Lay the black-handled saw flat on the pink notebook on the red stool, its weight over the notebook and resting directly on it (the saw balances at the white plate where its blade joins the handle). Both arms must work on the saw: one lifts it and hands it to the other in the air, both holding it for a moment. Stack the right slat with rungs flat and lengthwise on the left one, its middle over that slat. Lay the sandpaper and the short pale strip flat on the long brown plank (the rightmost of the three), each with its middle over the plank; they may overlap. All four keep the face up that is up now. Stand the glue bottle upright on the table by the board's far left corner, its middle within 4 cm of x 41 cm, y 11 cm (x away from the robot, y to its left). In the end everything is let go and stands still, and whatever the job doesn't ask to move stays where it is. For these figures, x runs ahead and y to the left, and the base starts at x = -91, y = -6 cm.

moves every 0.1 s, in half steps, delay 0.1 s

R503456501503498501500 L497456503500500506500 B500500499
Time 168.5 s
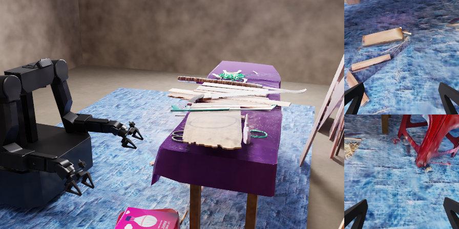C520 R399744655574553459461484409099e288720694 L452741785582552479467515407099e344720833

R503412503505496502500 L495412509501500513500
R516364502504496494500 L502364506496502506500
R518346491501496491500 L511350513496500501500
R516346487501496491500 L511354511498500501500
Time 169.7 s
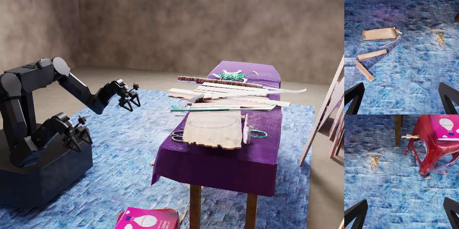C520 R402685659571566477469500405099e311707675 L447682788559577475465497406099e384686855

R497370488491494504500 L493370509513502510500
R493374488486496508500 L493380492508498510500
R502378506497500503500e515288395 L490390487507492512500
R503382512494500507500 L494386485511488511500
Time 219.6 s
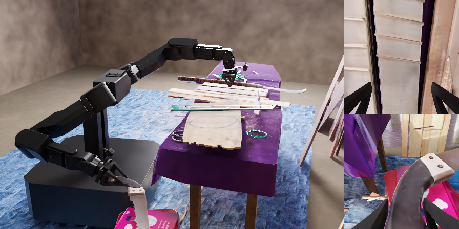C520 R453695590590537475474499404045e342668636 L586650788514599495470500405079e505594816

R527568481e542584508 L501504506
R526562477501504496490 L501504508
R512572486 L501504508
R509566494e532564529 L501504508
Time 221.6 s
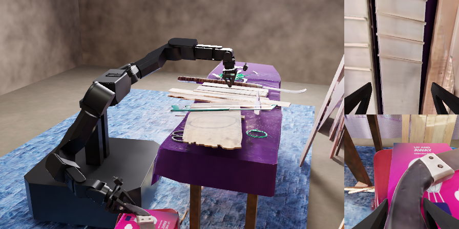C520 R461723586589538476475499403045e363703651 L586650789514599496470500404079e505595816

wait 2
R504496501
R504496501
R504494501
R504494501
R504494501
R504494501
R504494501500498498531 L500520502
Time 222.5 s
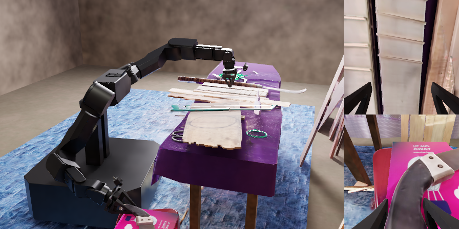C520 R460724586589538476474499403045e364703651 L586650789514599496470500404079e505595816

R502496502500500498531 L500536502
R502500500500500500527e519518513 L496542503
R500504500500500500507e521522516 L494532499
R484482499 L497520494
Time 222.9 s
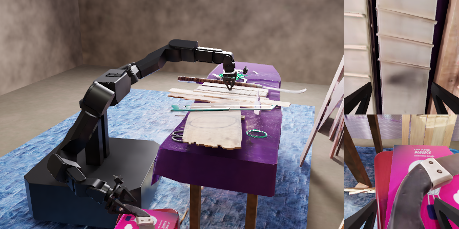C520 R461721586590537476475498403074e364704652 L586656790514599496472500404079e505597817

R462464505 L499516494e503518507
R461454507 L497516496e503518507
R452460507499498506500 L495522493
R452460507 L495526493
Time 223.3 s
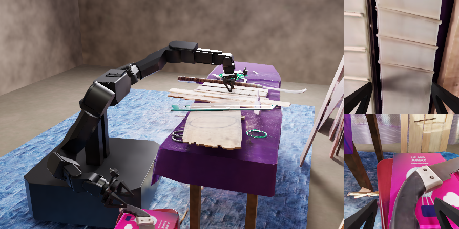C520 R457713587591535476474499403074e362703655 L587657791515599497472501404079e505599818

R452464503499500506500 L495530493
R470480502499500506500 L495530493
R476484500 L493530495
R476484500 L493530495
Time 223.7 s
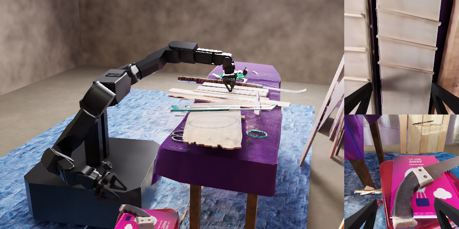C520 R451706589590535475474500404074e356698656 L587657790516599496472501404079e505599818

R469486500499498506500 L493530495
R476488500 L493530495
R482490499 L493530495
R484492499 L493530495
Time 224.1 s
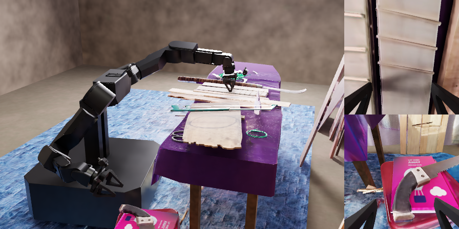C520 R447703589590535475473500404074e353695657 L587657790516599496472501404079e505599818

R484494499 L493530495
R484494499e473468487 L493530495
R484494499e471464485 L493530495
R488498500501496506500 L493530495
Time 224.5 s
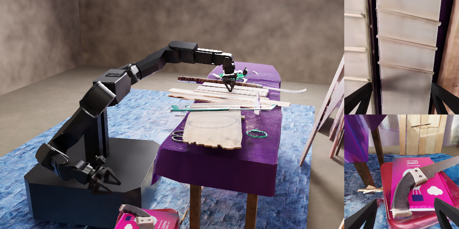C520 R444701589590535474473499404074e351693657 L587657790516599496472501404079e505599818

R496500499 L493530495
R498504498 L493530495
R498504500 L493530495
R498504500 L493530495
R498504500 L493530495
R498506498 L493530495
R496506499 L493530495
R496506499 L493530495
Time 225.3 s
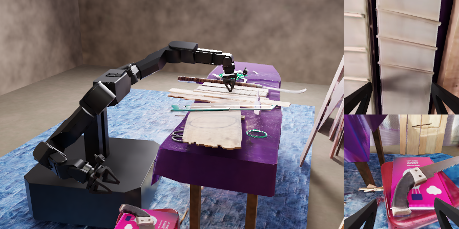C520 R444700589590535475474499404074e349690656 L587657790516599496472501404079e505599818

R496506499 L493530495
R496506499 L493530495
R496506499 L493530495
R496506499 L493530495
R498506498 L493530495
R500506498 L493528495
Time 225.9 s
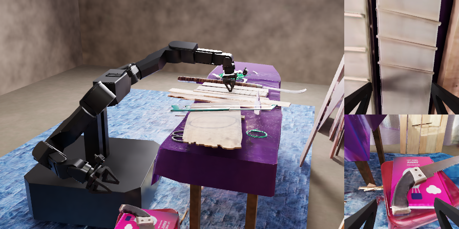C520 R443700589590536475474498403074e348690656 L587657790516599496472501404079e505599818

R500504500 L493530495
R498504498 L493530495
R498504498 L493530495
R498504498 L493488493
R498504498 L493446493
R498504498 L496456491
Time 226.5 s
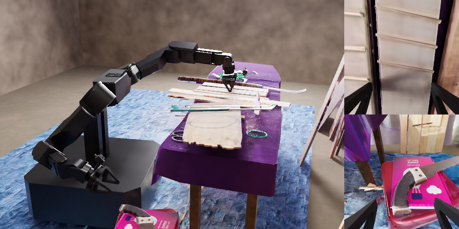C520 R443700589590536476475499403074e348689656 L586657791513599497471501404079e505599818

R500504498 L508474488497500494500
R500504498 L505494485
R500504498 L501502486
R500504498 L501504486
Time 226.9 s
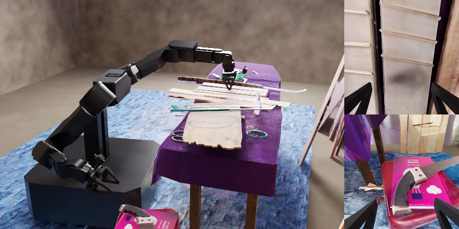C520 R443700589590536476475499403074e348689656 L586655791513599497472501404079e505598818

R500504498 L500506488
R500504498 L498508488
L497506486
L498502488
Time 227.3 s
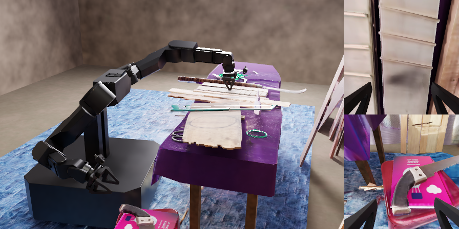C520 R443700589590537476474499403074e348689655 L586655791514599497472501404079e505598818

L498500488
L498500488
L500500488
L500500490
L500500490
L500500490
L498500490
L498500490
L500500490
L500500488
L500500490
L497502486
L496502480
L496502480
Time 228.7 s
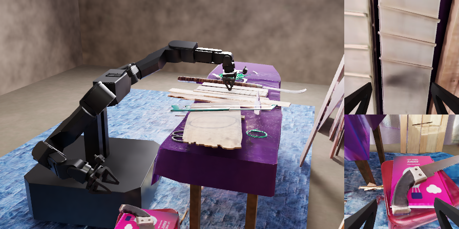C520 R443700589590537476474499403074e348689655 L586656791514599497473501404079e505598818

L497500484
L497508486
L497514486
L497518486
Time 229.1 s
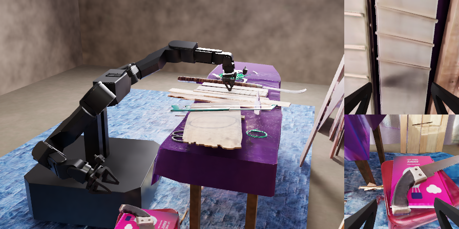C520 R443700589590537476474499403074e348689655 L586656790515599497472501404079e505598818

L498518488
L498512488
L498512488
L498514488
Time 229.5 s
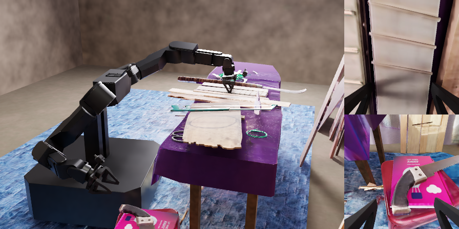C520 R443700589590537476474499403074e348689655 L586659789514599497472501404079e506599818

L496514491
L496508491
L498502490
L499500492
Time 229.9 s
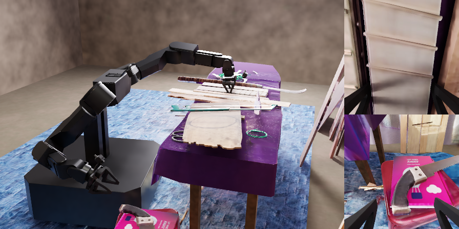C520 R443700589590537476474499403074e348689655 L586661789514599497472501404079e506600818

L499500492
L499500492
L499500492
L499500492
L499500492
L499500494
L499500494
hold
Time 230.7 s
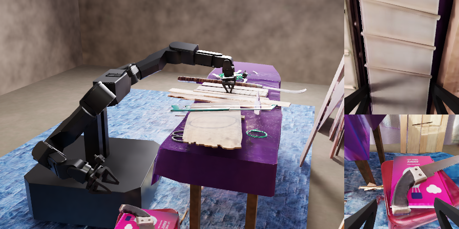C520 R443700589590537476474499403074e348689655 L586661789514599497471501404079e506600818

hold
hold
hold
L502500500500500500460
L502500500500500500460
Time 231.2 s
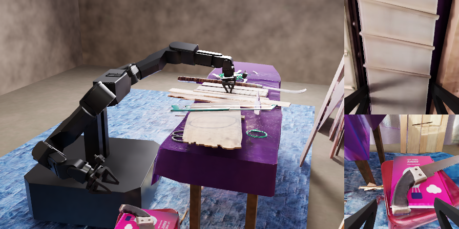C520 R443700589590537476474499403074e348689655 L585661788514599496471501404075e506600818

L500500502500500500460
L500500502500500500460
L500500502500500500460
L500472500
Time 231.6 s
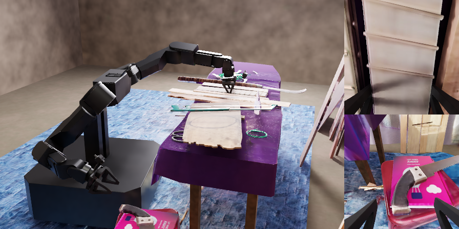C520 R443700589590537476474499403074e348689655 L585661788514599496471501404070e506600818

L500444500
L502426502
L513412502499500494490
L524426520495500493490
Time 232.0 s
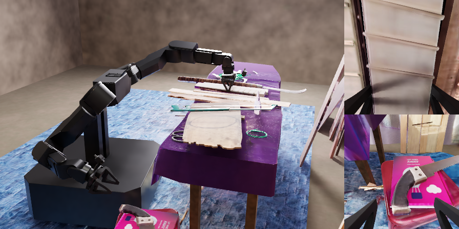C520 R443700589590537476474499403074e348689655 L584655789510600497470500405070e505598818

L532446539493500493490
L536472561493496497490
L538488564491494498490
L528496542495494497490
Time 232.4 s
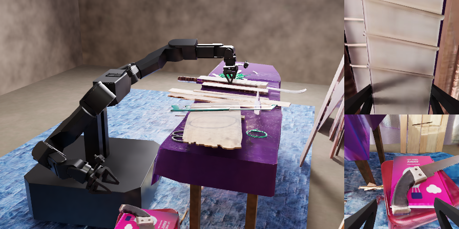C520 R443700589590537476474499403074e348689655 L588647796512599493467497406070e505597817

L523508534496494501490
L520504529496500499490
L521502525495496497490
L512508520
